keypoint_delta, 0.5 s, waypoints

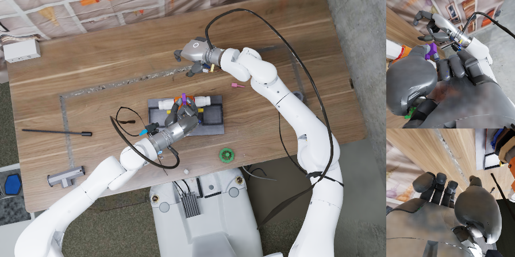R -28 1147 421, -21 98 -7, 50 4 -87, 49, tips -55 -130 241, -52 -191 240, -11 -127 172, 11 -127 167, 23 -134 139. L -30 1074 275, -5 14 99, 99 -12 7, 9, tips -65 154 216, -67 174 219, -32 148 127, -13 151 125, 2 166 111. Camera 1384, 0 99 16, 100 0 0

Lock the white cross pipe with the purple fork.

R500500500498500504502500496t500500500i500501500 L499509500490501500509498502t500500500r500500500
